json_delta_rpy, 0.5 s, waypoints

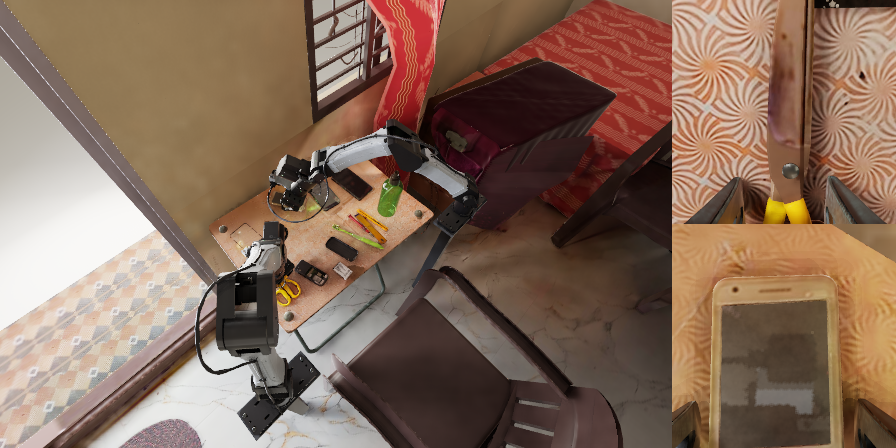R 447 -2 18, 45 26 -85, 50 -87 0, 71. L 249 216 14, 18 1 -98, 7 -100 0, 38. Camera -152 353 946, 38 -37 -85, -70 -71 0

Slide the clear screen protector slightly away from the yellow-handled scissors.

{"right": {"position": {"x": -2.9, "y": -3.1, "z": 24.2}, "rotation": {"roll": -0.3, "pitch": 1.0, "yaw": 0.0}, "grip": 0.74}, "left": {"position": {"x": 18.3, "y": -3.7, "z": 27.9}, "rotation": {"roll": 0.5, "pitch": -1.3, "yaw": -0.1}}}
